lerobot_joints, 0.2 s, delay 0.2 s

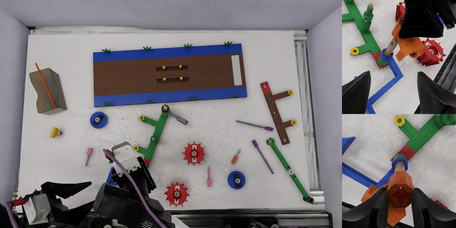R joints 66 115 115 -67 20 38, 220 87 182, 47 21 -86, 41 -91 0, 26. L joints 24 40 43 -50 75 24, 176 208 234, 54 -82 -19, -74 -57 37, 48. Camera 310 -6 841, 13 -1 -99, 0 -100 1
{"right_j1.pos": 65.5, "right_j2.pos": 114.6, "right_j3.pos": 114.5, "right_j4.pos": -67.0, "right_j5.pos": 19.5, "right_j6.pos": 37.6, "right_grip.pos": 30, "left_j1.pos": 23.7, "left_j2.pos": 40.0, "left_j3.pos": 42.6, "left_j4.pos": -50.0, "left_j5.pos": 75.4, "left_j6.pos": 24.1, "left_grip.pos": 56}

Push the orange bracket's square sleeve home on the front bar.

{"right_j1.pos": 65.8, "right_j2.pos": 114.1, "right_j3.pos": 112.5, "right_j4.pos": -66.0, "right_j5.pos": 19.5, "right_j6.pos": 38.0, "right_grip.pos": 0, "left_j1.pos": 23.7, "left_j2.pos": 40.0, "left_j3.pos": 42.6, "left_j4.pos": -50.0, "left_j5.pos": 75.4, "left_j6.pos": 24.1, "left_grip.pos": 56}
